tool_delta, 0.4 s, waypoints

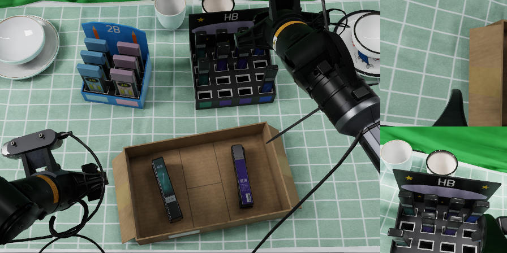R 129 585 447, -8 66 75, 97 -12 21, 22. L -190 682 190, 15 92 37, 96 -23 18, 63. Camera 851, -1 92 39, 100 1 0

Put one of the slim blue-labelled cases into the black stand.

R492522563500486518478 L507496498500506501501
